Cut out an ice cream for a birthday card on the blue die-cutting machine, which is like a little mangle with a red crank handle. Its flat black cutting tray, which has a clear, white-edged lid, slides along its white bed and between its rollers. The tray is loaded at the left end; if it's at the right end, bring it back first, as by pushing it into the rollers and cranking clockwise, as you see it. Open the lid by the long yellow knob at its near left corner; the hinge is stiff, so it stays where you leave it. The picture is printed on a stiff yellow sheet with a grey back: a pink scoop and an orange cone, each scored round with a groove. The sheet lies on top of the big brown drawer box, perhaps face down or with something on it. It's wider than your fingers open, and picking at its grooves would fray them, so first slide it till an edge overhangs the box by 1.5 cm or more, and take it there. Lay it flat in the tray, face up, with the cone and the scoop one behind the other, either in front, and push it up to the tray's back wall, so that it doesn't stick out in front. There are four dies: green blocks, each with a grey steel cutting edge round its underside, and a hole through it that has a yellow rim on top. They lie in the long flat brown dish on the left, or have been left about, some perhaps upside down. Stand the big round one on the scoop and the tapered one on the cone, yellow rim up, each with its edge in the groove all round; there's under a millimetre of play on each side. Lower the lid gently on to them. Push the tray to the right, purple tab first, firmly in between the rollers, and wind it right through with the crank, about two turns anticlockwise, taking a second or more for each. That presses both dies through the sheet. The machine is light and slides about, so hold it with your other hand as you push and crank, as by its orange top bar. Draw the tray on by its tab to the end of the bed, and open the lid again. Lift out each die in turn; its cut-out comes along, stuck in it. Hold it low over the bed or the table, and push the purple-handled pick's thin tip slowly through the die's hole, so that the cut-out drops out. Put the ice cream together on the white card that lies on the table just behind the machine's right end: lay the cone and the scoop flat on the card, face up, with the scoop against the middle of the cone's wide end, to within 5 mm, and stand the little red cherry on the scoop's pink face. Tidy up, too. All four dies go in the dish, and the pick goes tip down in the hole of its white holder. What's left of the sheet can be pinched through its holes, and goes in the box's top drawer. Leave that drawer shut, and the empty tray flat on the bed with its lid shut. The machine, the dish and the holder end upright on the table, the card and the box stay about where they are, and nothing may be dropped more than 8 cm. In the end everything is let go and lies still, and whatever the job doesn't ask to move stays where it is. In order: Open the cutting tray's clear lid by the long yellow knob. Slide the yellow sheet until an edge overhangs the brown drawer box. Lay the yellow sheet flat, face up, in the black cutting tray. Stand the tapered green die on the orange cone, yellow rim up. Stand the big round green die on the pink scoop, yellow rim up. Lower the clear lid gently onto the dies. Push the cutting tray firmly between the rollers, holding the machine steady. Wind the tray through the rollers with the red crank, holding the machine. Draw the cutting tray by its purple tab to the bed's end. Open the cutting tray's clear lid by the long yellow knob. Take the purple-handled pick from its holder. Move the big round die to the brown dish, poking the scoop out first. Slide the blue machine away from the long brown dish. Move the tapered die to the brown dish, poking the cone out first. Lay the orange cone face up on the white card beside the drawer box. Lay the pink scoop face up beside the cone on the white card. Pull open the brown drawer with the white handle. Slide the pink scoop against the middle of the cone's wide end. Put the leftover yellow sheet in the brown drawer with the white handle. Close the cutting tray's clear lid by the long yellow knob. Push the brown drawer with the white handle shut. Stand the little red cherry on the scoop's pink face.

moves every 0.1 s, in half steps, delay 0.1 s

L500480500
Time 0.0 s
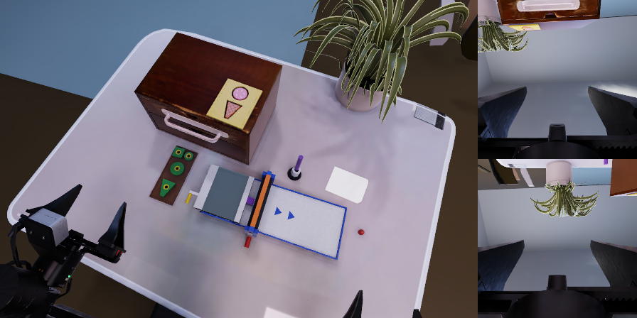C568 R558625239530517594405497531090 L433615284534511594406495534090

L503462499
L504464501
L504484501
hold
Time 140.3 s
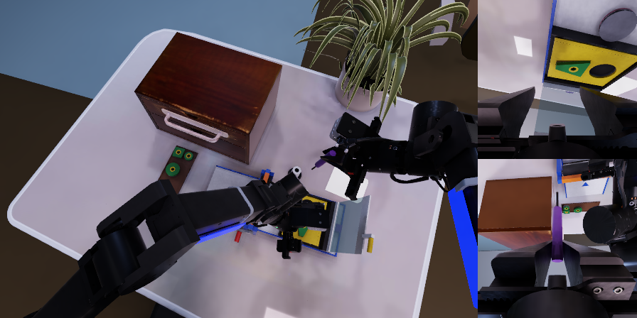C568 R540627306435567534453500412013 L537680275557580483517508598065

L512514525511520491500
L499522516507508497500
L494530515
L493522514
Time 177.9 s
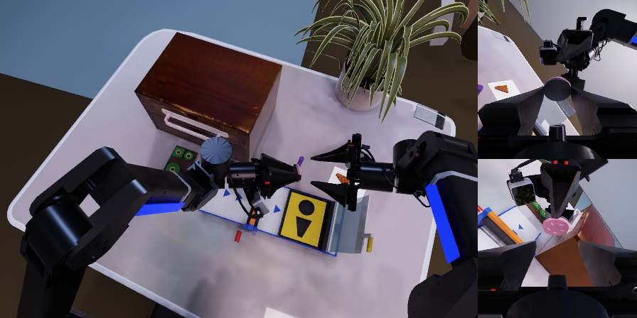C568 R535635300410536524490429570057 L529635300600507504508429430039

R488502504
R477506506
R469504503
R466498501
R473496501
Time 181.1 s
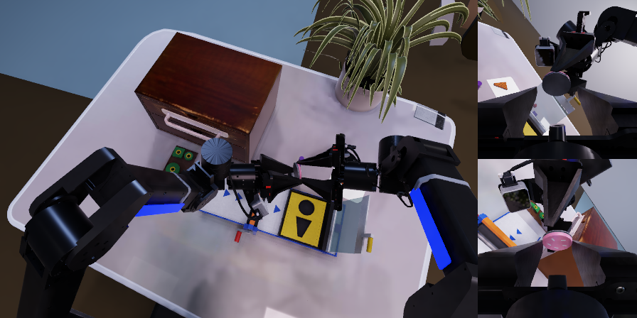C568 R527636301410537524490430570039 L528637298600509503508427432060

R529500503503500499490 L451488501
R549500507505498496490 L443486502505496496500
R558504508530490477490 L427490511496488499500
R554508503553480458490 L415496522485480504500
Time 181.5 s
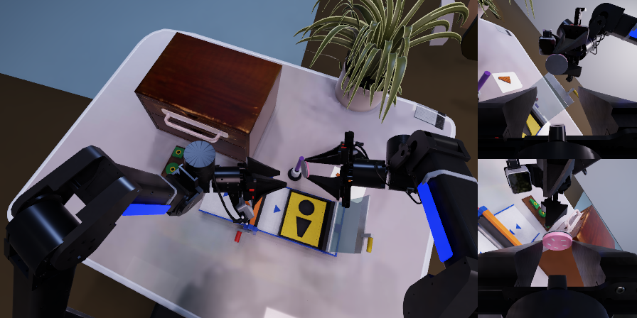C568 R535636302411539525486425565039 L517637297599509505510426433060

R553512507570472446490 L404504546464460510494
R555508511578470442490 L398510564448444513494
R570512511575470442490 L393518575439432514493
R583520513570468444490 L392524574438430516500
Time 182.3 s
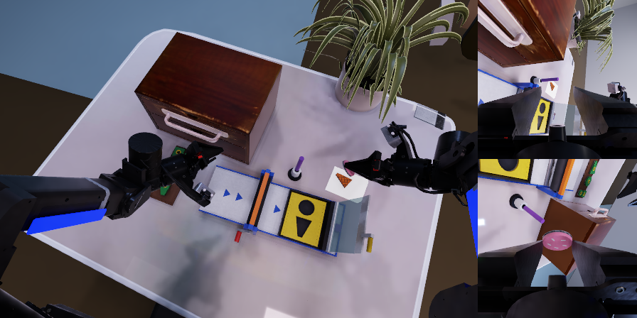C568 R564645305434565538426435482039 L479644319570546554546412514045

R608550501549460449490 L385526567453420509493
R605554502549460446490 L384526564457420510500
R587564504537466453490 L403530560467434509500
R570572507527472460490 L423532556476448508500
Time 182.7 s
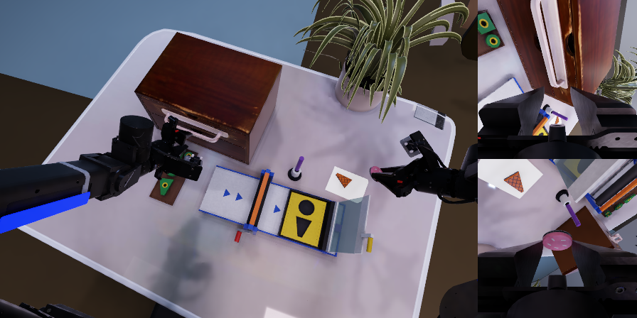C568 R581653305444571543419464453039 L461649330542564564537423553038

R547582505511480469490 L450540548485470504500
R533586505504484473490 L470538545496486502500
R525586505501488477490 L482532541
R521586505501490477490 L490520539
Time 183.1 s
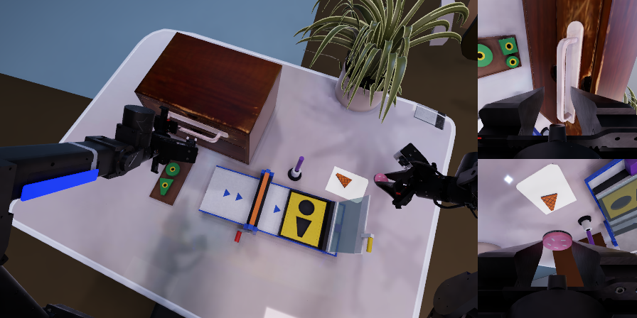C568 R590669305452577541421483441039 L453658338528572563529431566038

R521586505501490477490 L497502529506500499500
R519590504501490477490 L499494516
R512584503499490480490 L499490509
R504572508501492481490 L497492508
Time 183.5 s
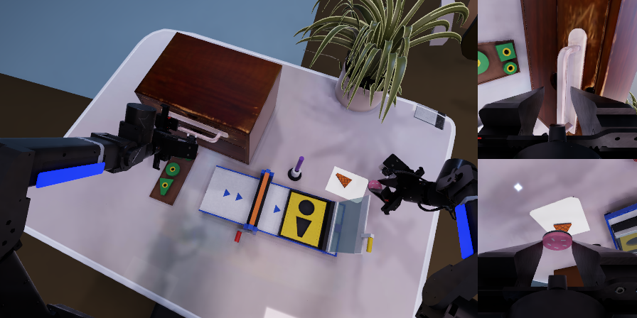C568 R593685306460583539424494435039 L452661342528572563528431566038

R485554512499496487490 L497492508
R469540517500500493490 L497492508
R460532516 L498494506
R462526513 L499496504
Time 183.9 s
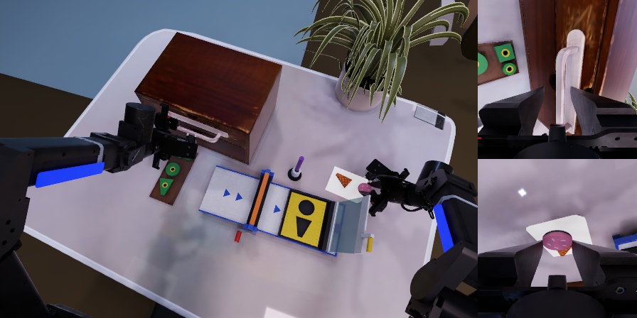C568 R588696308465586537427499432039 L452660342528571564528430565038

R482512509 L501496503
R499500504
R508494503
R506496502
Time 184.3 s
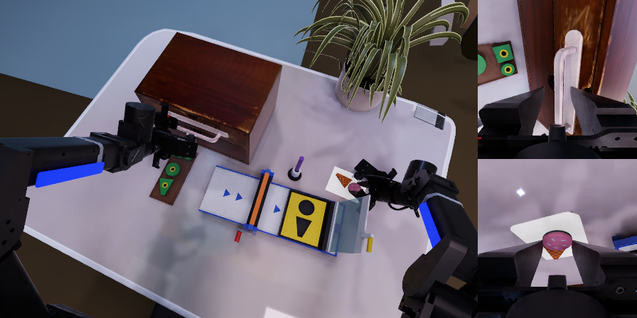C568 R584698309465586537427499432039 L452660342529571564528430565038

R506496502
R506496502
R504496501
R503496502
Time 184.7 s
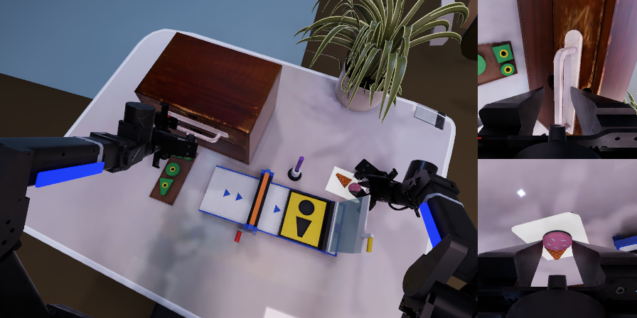C568 R585698309465586537426499433039 L452660343529571564528430565038

hold
hold
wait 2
R500504500 L503512509
R499508502 L508522520
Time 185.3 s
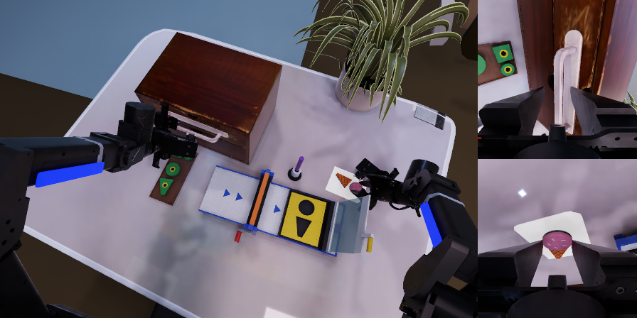C568 R585697309466586538426500433039 L452660343529571565528429565038

R498512503 L508528520
R493514503 L507524514
R489514502 L506514509500500500492
R489512502 L505510503500500500492
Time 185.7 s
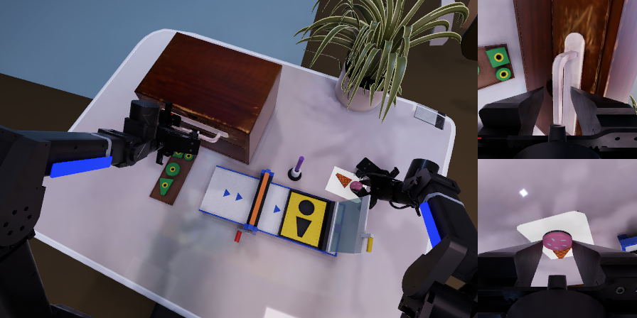C568 R586698310466586538425500433039 L453663347528571565528429565036

R491510503 L503508499500500500484
R493510500 L503506499500500500484
R494510498 L503506499500500500484
R497510498 L501506498498500499488
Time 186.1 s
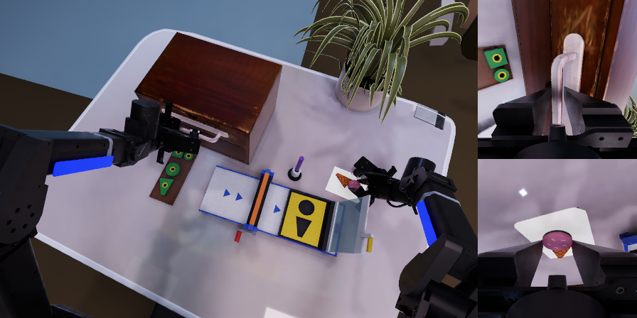C568 R585698311466586538426500433039 L453664347528571565528429565013

R497510498497500501514 L503504499500500500490
R495510497497500501509 L503504499500500500495
R496510495497500501505 L496510488497500501495
R497506498 L490516476494500501495
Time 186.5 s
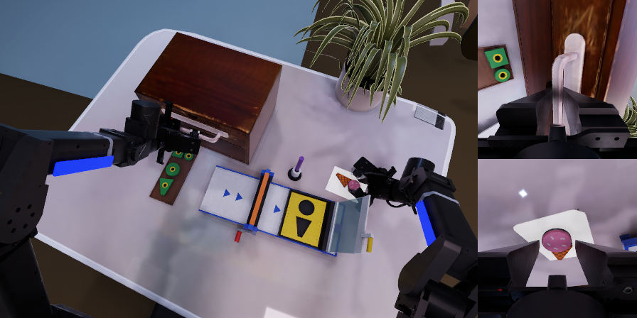C568 R585699311466586538425500433048 L453664347528570565528429565013

R498504499 L480518455494500501490
L475520437493500503490
L471520425493500503490
L467520420492500502490
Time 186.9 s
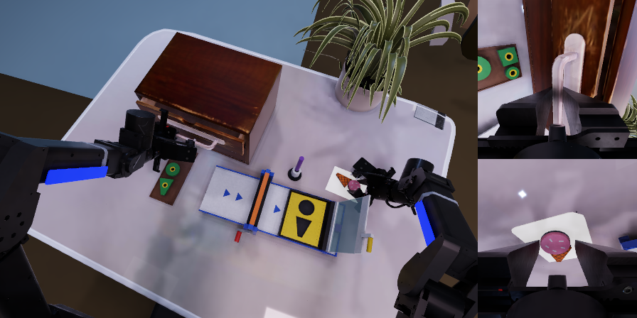C568 R584700311466586537425499433048 L449664339528570566528428564013

L475518437494500501490
L475518437494502501490
L470518426493502500490
L474518432492502502490
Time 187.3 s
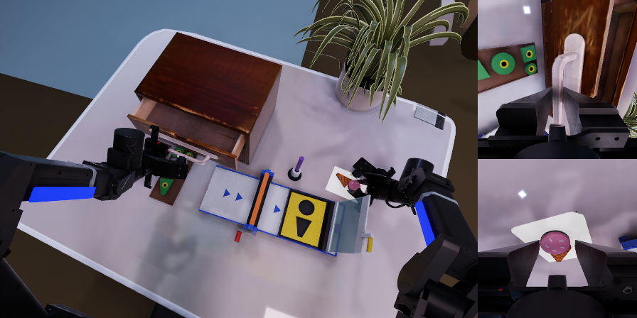C568 R584700311466586537425499433048 L444665328528570566528428564013

L478516437493502500490
L480516438493502500490
L482516442493502500490
L487514455493502500490
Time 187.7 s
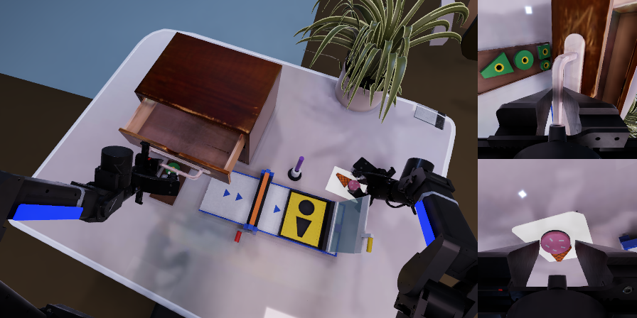C568 R585700311466586537425499433048 L440666319528570566528428564013

L488514460493502500490
L488514460492502502490
L491514463492502502490
L491512467493502500490
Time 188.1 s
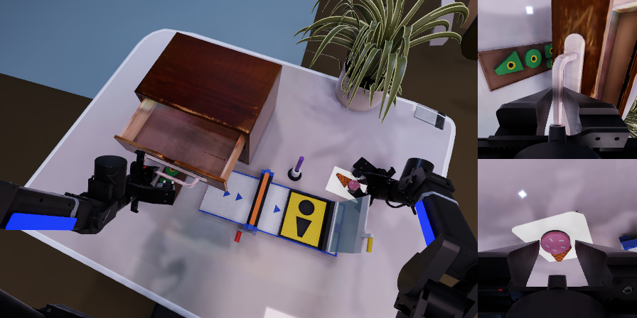C568 R585700311466586537425499433048 L438667314527570566528429564013

L491512470493502500490
L493512471493502500490
L495508472496502499490
L495504475498502499490
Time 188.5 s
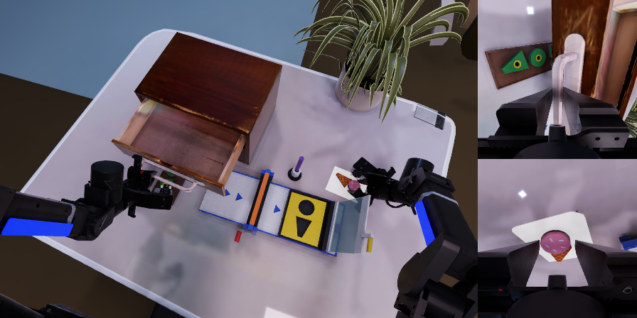C568 R585700311466586537425499433048 L437667311527570566528429564013

L498504482
L501502488
L501502491
L500502493
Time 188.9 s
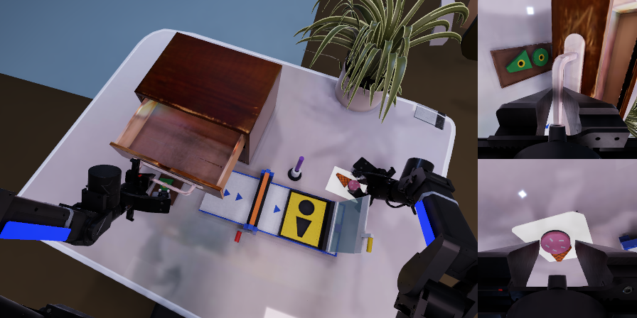C568 R585700311466586537425499433048 L436667310527570566528428564013

L500502493
L501502491
L501502491
L502502494
L502502497
hold
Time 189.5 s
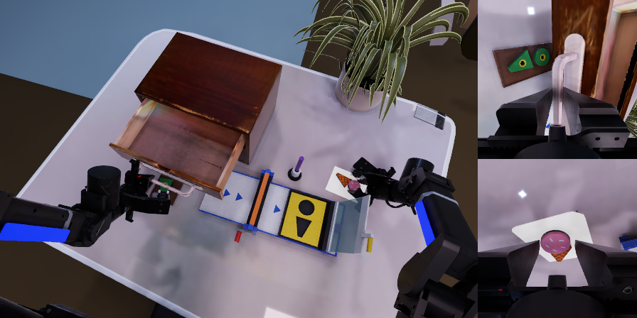C568 R585700311466586537425499433048 L436667309527570566528429564013

L502502497
L502502497
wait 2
R500500500500500500492
R500500500500500500492
R501500498500500500484
R501500498500500500484
R499498497500500500484
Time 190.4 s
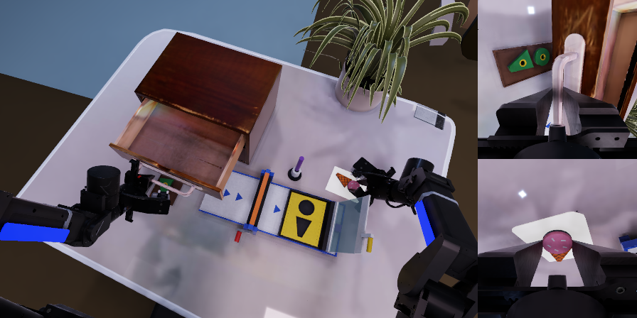C568 R585700311466586537425499433039 L436667309528570566528429564013

R501498496500500500492
R503500492500500500492
R503500492500500500492
R503500492
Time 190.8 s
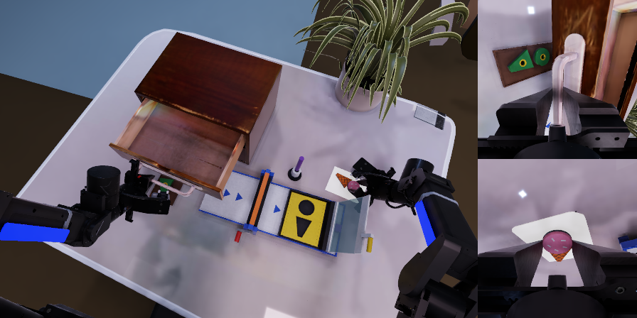C568 R584700310466586537425500433039 L436667309528570566528429564013

R505502493
R503504495
R503506495
R503506495
R503506495
R503506495500500500514
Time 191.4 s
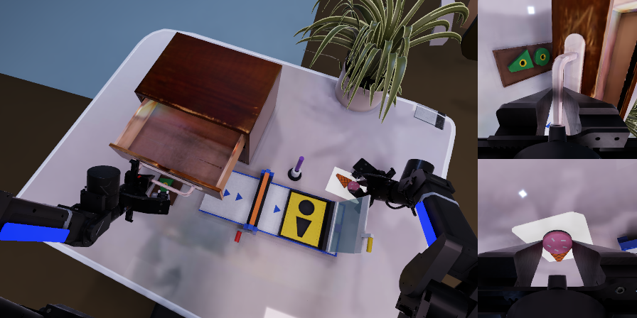C568 R584700310466586538425500433039 L436667309528570566528429564013

R503506495500500500509
R502504497500500500505
hold
hold
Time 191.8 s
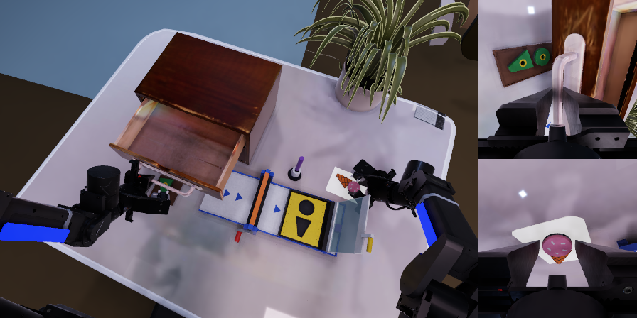C568 R585700310466586538425500433048 L436667309528570566528429564013

hold
R498498503
R495496507
R494496508
R497494508
R497496505500500500492
R498496503499500502492
R498496503500500500484
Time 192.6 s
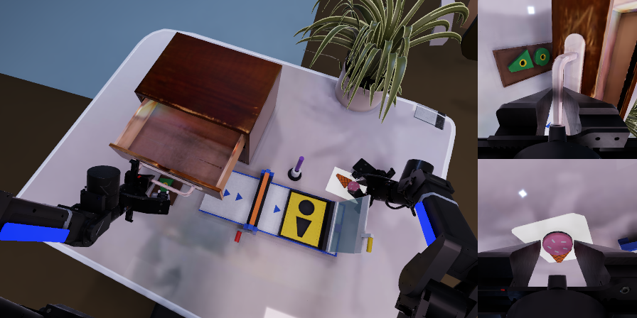C568 R584700310466586537426500433041 L436667309528570566528429564013

R499498502500500500484
R499498502500500500484
R499498502500500500492
R499498502500500500492
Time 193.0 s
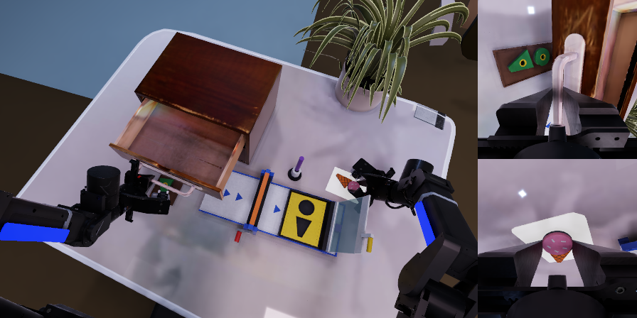C568 R584700310466586537426500433039 L436667309528570566528429564013

R502494501500500500492
R502490501
R502492497497500498490
R505492493495500494490
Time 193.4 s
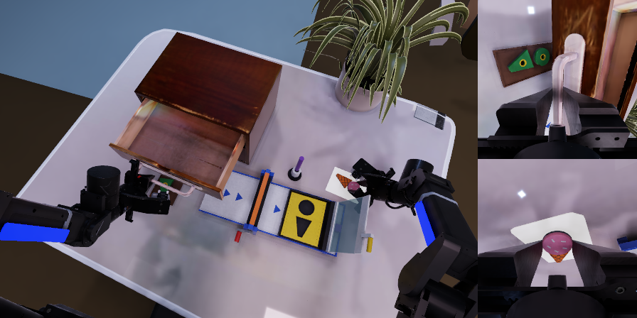C568 R584700310466587536426499433039 L436667309528570566528429564013

R508492491492500490490
R506494492491500489490
R503502492491500492490
R501506496493500495490
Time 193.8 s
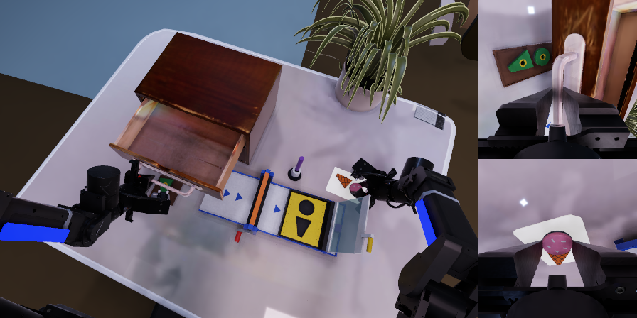C568 R585699308471590532425499433039 L436667309528570566528429564013

hold
R501506498
R501506498
hold
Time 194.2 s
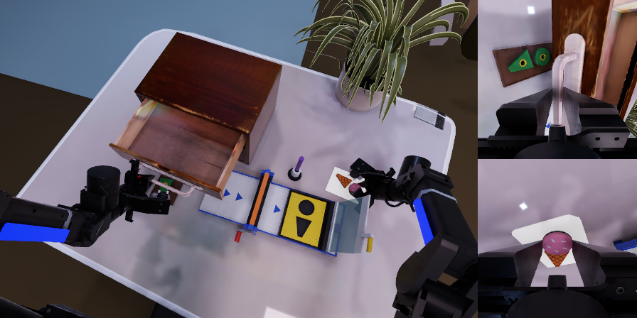C568 R585700308472591530426499433039 L436667309528570566528429564013

hold
hold
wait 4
R501502498499500497490
R499504497498498496490
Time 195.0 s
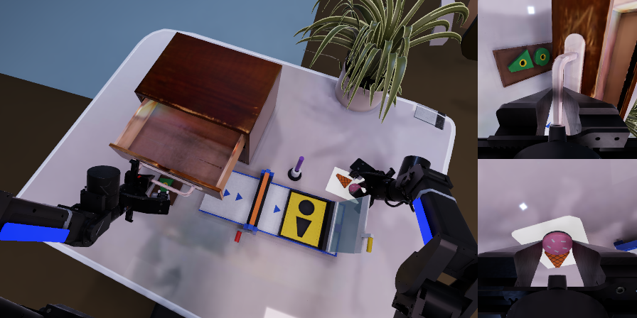C568 R585700308472591530426499433039 L436667309528570566528429564013

R498504499
R497502501497500498490
R496502502
R493502503
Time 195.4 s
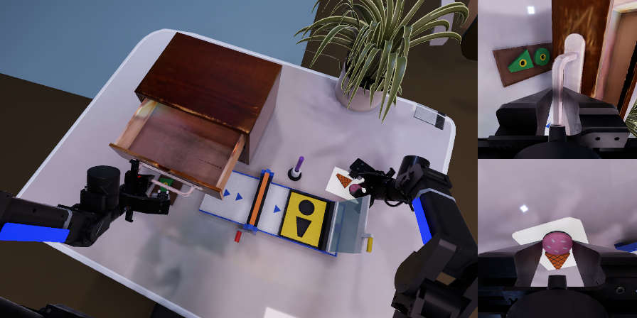C568 R586700308473592529425500433039 L436667309528570566528429564013

R493502503
R494502501
R496502499
R496502499
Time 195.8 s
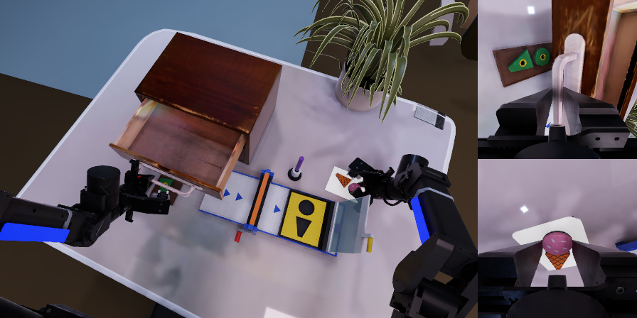C568 R585700309474592529425500433039 L436667309528570566528429564013

R497502501500498500514
R496504499500498500509
R497504501500498500505
R498502499
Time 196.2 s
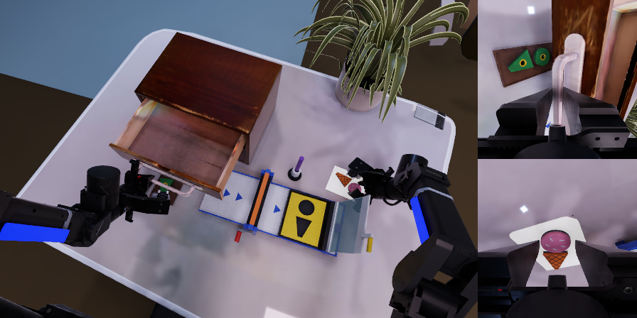C568 R585700309473592529426500433048 L436667309528570566528429564013

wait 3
R498498499
R500498500
R502498501
hold
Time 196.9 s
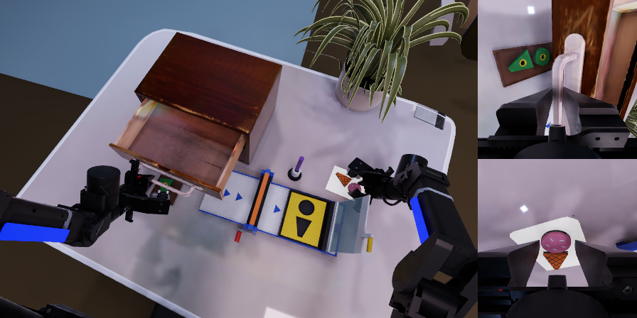C568 R585700309473592529426500433047 L436667309528570566528429564013

hold
R503498499500502500492
R502498501500502500492
R502498501500502500484
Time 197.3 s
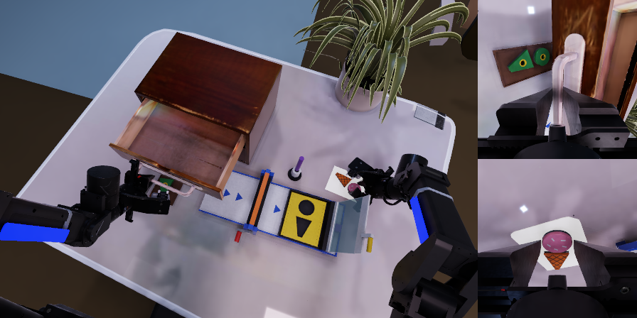C568 R585700309474592529426500433040 L436667309528570566528429564013

R501498498498502499484
R503498499498500499484
R503498499500500500492
R502498501500500500492
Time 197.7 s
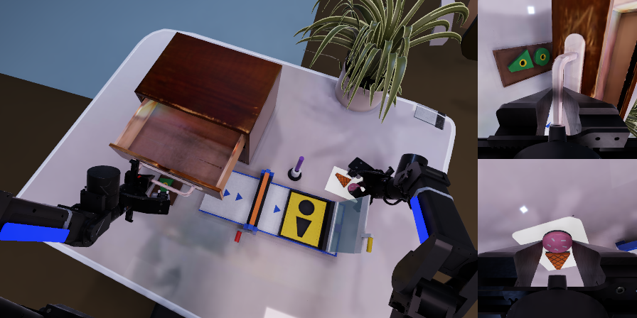C568 R585700309473592528426499433039 L436667309528570566528429564013

R499498504501500498492
R499498504
R500498507
R500498507
R497498508
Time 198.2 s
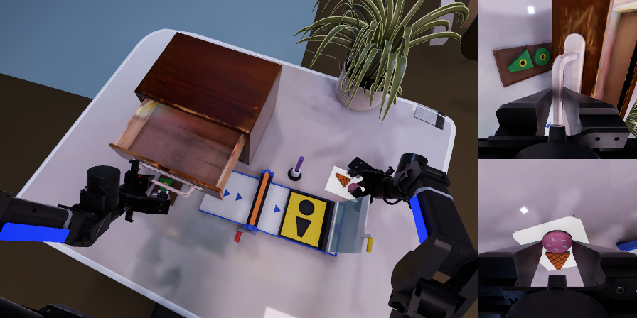C568 R585700309474592528426500433039 L436667309528570566528429564013

R494500505
R496500502
R496500502
R499500502500500500514
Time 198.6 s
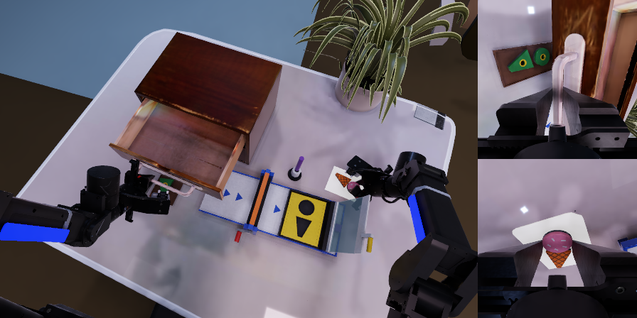C568 R584700310474592528426500433039 L436667309528570566528429564013

R500500500500500500510
R500500500500500500505
hold
hold
